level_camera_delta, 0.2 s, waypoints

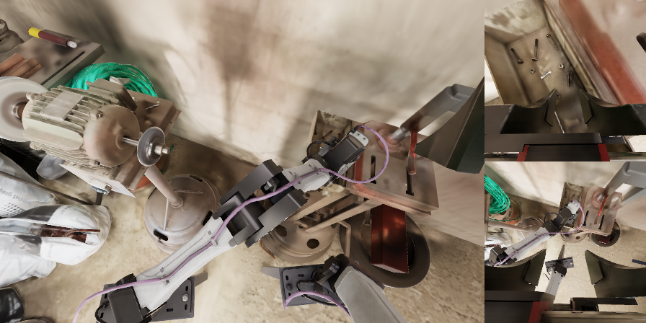R 287 197 127, 8 71 70, 99 0 -12, 87. L 351 604 331, 59 55 59, 70 2 -72, 49. Camera 1552, 3 88 47, 100 -4 0

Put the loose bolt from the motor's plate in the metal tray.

R500500500500500500500 L491424498505499494501
